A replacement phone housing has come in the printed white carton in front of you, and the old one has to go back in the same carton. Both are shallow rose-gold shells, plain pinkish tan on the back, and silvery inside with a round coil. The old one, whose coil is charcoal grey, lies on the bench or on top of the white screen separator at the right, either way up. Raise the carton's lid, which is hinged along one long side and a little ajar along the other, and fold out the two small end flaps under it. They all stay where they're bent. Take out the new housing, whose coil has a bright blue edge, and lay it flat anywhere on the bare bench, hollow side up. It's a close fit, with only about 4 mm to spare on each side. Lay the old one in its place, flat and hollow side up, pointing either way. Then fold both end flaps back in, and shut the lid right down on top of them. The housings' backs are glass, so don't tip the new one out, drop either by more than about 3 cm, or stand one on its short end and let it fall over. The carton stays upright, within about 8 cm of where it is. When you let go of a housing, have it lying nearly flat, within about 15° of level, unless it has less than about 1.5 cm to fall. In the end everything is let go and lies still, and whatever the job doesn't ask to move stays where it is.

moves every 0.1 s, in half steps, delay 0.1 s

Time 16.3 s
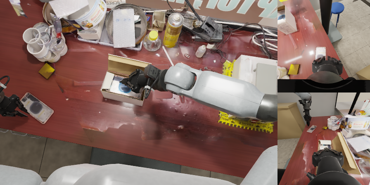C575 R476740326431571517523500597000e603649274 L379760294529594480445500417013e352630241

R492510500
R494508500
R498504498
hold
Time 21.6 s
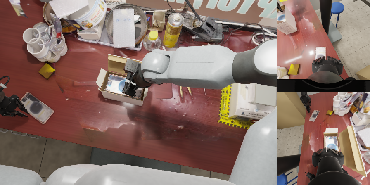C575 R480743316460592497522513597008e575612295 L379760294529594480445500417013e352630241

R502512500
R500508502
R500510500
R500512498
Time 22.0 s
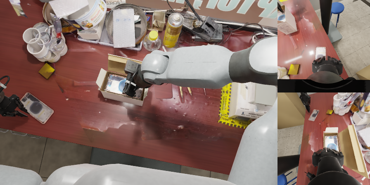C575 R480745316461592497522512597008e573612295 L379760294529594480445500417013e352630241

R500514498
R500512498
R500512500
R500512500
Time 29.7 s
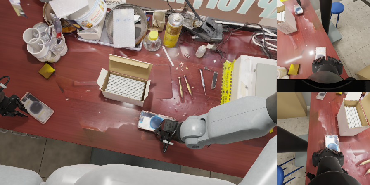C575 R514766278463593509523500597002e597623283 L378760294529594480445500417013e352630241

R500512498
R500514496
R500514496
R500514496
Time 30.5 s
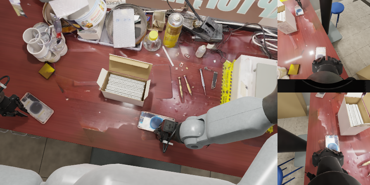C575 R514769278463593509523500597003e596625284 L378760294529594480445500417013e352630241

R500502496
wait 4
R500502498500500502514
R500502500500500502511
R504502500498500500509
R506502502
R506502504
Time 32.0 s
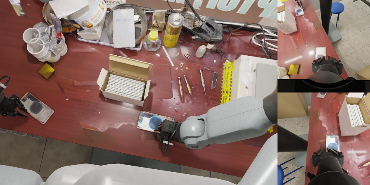C575 R514767277463593507522501598013e597623283 L378760294529594480445500417013e352630241

R502424504
R500414508
R502410508e540438452
R502444508e532466464
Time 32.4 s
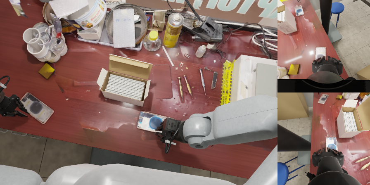C575 R514753277464593507522502598013e600613279 L378760294529594480445500417013e352630241

R495476512
R498494508
R496494506
R496496504
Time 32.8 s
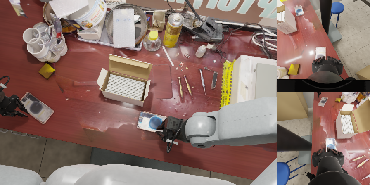C575 R515749277463593507522501598013e604609275 L378760294529594480445500417013e352630241

R498498502
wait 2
L496504502
L494508506502502502500
L492508508
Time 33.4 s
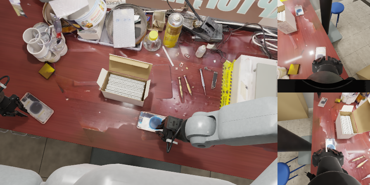C575 R514748278463593508522501598013e604609275 L378761294529594480444499417013e352631241

L494508508
L492508510
L494506508
L494508506
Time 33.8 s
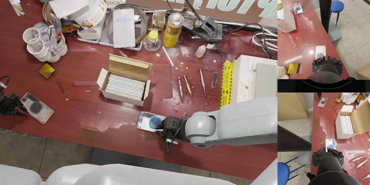C575 R514748278463593508522501598013e604609275 L377763295528594480444500417013e352632242

L496512504502502500500
L500510504
L500512498
L500514498
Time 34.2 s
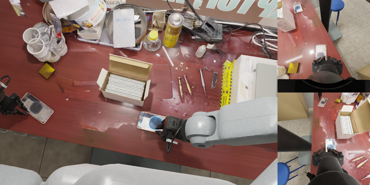C575 R514748278463593508522501598013e604609275 L376764296528594481443500418013e352634242

L500514498
L500514498
L498514498
L498512496
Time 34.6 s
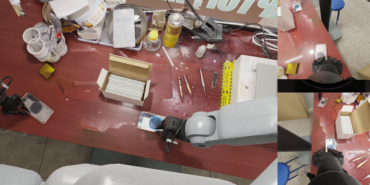C575 R514748278463593508522501598013e604609275 L376767296528594481443500418013e352636243

L498510498
L500512498
L500514498
L500514498
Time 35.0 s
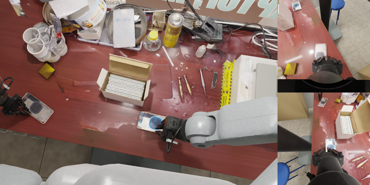C575 R514748278463593508522501598013e604609275 L376769296528594481443501418013e353637243

L498508498
L500500500
hold
L500498500
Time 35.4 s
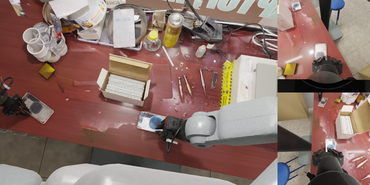C575 R514748278463593508522501598013e604609275 L376769296528594481443501418013e353638244

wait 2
L500500498
L500504496
L498502496498500498488
L498502496498500498488
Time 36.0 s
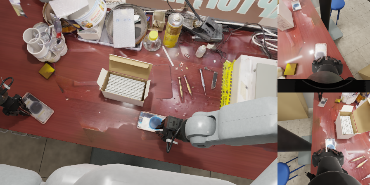C575 R514748278463593508522501598013e604609275 L376769296528594481443500418010e353638244

L498502498500500500494
hold
hold
hold
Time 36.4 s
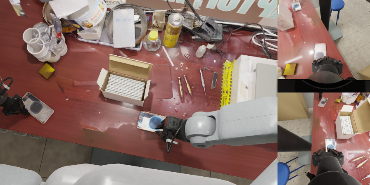C575 R514748278463592508522501598013e604609275 L376770296529594481443501418002e353638244

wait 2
L500490498
L500480498
L500464500
L500454504
L500468508
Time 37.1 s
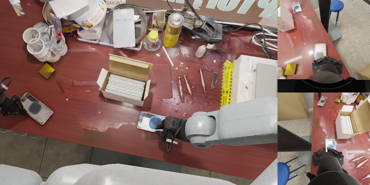C575 R514748278463592508522501598013e604609275 L376765295529594480443500418002e352635243

L502486508
L502496504
L500496506
L500496506
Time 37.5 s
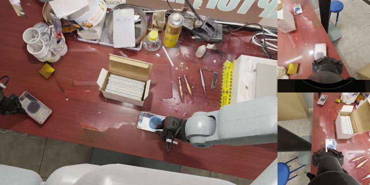C575 R514748278463592508522501598013e604609275 L376763295529594480443500418002e352633242

L500496506
L500498504
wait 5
L524462505500496500499
L546424508500494500499
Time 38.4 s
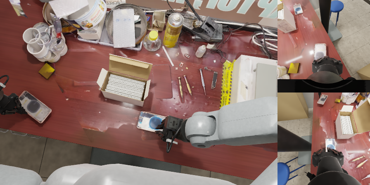C575 R514748278463592508522501598013e604609275 L377761295529594480444500417002e352632242

L563408517502496500499
L571416514500496500499
L585428518500492498499
L591438521502490498499
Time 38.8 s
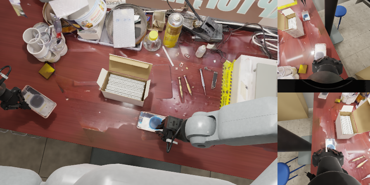C575 R514748278463592508522501598013e604609275 L389745298529594482449499414002e351625239

L585456518502492498499
L575468516500492500499
L573476516500492500499
L575478516500494498499
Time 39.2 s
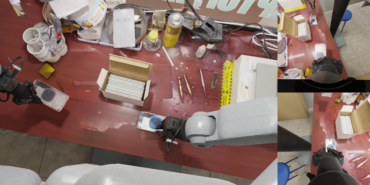C575 R514748278463592508522501598013e604609275 L404736302530594484456499410002e351626240

L573480514500494498499
L573482516502492498499
L575484516502492498499
L577488514500494498499
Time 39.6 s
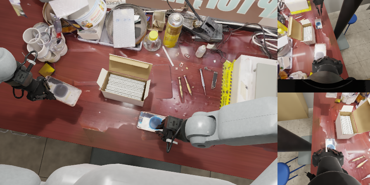C575 R514748278463592508522501598013e604609275 L418732306532594487462500408002e352633243

L575490514500496500499
L573492514500496500499
L575494514500496498499
L576496512502496498499e524560533
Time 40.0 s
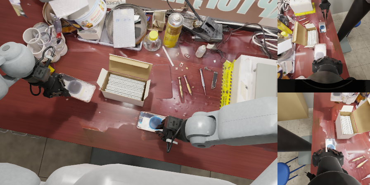C575 R514748278463592508522501598013e604609275 L433730308532594488466499406002e355643250

L576498512502496500499e528558535
L578498508500496498499
L576500510500496498499
L574502510500496500499
